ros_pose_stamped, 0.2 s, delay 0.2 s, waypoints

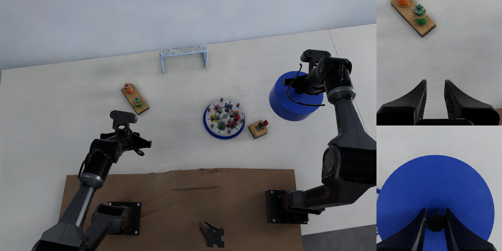R 364 -358 207, 28 -4 -96, -18 -98 -1, 21. L 256 228 142, 43 -11 -90, -24 -97 0, 24. Camera -11 44 991, 33 -1 -95, -7 -100 -1
right_pose: {position: {x: 0.3643, y: -0.3584, z: 0.2072}, orientation: {x: 0.986, y: -0.092, z: 0.142, w: 0.009}}
right_gripper: {position: 0.0208}
left_pose: {position: {x: 0.2560, y: 0.2275, z: 0.1420}, orientation: {x: 0.967, y: -0.117, z: 0.225, w: 0.028}}
left_gripper: {position: 0.0236}

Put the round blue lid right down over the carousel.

right_pose: {position: {x: 0.3605, y: -0.3009, z: 0.2199}, orientation: {x: 0.987, y: -0.050, z: 0.151, w: 0.006}}
right_gripper: {position: 0.0083}
left_pose: {position: {x: 0.2563, y: 0.2271, z: 0.1421}, orientation: {x: 0.966, y: -0.116, z: 0.230, w: 0.028}}
left_gripper: {position: 0.0237}
